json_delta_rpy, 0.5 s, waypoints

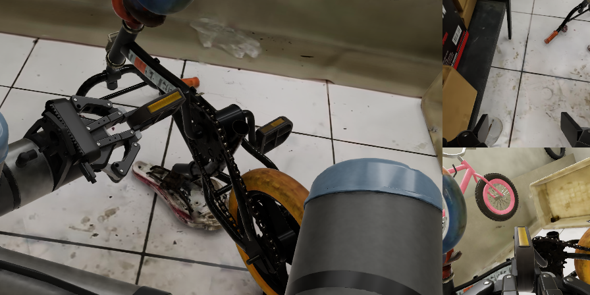R 543 -28 359, 62 -77 -15, -74 -52 -41, 20. L 381 382 424, 48 -3 -88, -3 -100 1, 87. Camera 4 -4 907, 65 -19 -74, -13 -98 14

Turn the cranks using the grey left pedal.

{"right": {"position": {"x": 51.4, "y": 33.1, "z": -61.1}, "rotation": {"roll": 0.6, "pitch": 0.4, "yaw": 1.6}, "grip": 0.00}}
